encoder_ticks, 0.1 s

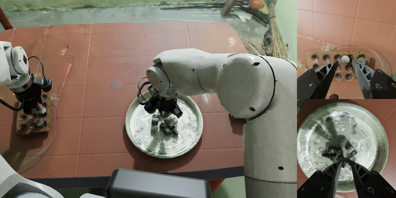R joints -153 99 118 -77 54 -5 45, 436 4 58, -1 0 -100, 65 76 -1, 24. L joints 134 48 -83 -85 -62 5 -44, 388 454 77, 0 0 -100, -95 -32 0, 39. Camera 5 2 856, 51 7 -85, 14 -99 0
310,3171,3396,1171,2661,1996,2557,24,3574,2595,1106,1081,1348,2104,1552,39

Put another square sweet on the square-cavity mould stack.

368,3114,3386,1129,2664,1979,2574,0,3526,2632,1098,1005,1369,2105,1560,40
